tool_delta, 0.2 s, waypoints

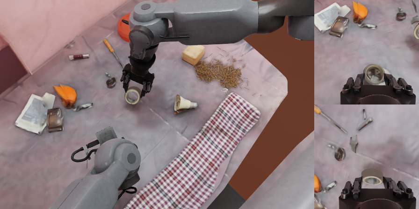R -74 897 491, -19 98 -8, 92 15 -35, 49. L -144 921 322, -24 87 44, 88 0 47, 47. Camera 968, 0 89 45, 100 0 0

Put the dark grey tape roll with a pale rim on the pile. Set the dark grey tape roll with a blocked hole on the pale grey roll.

R485495504502482512457 L493512507500500500454
